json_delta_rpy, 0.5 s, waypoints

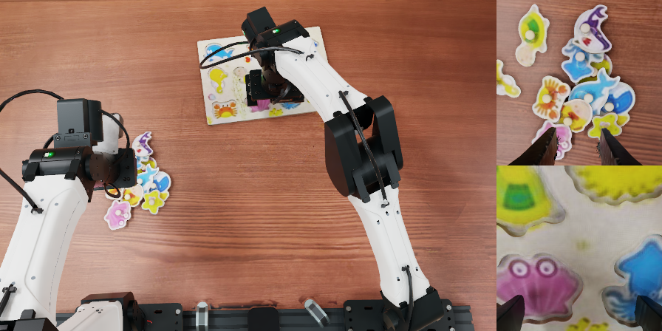R 466 -34 22, 9 1 -100, 7 -100 0, 72. L 273 264 125, 32 1 -95, 5 -100 0, 28. Camera 12 19 880, 33 0 -94, -2 -100 -1

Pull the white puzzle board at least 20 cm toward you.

{"right": {"position": {"x": -37.5, "y": 1.5, "z": -5.7}, "rotation": {"roll": -0.3, "pitch": 0.4, "yaw": 1.0}, "grip": 0.77}, "left": {"position": {"x": -20.4, "y": -24.9, "z": -52.9}, "rotation": {"roll": 0.6, "pitch": -0.1, "yaw": 1.4}, "grip": 0.29}}
